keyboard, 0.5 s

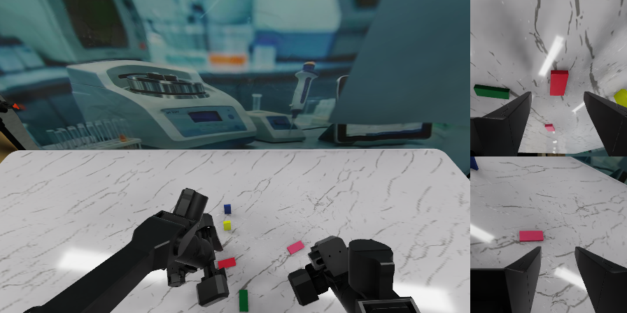R 192 536 203, -4 66 75, 92 -27 28, 36. L -37 584 207, 46 88 12, -26 0 97, 57. Camera 619, -1 72 69, 100 1 0

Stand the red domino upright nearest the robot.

R> z2 L> d1 f14 w1 e1 x19
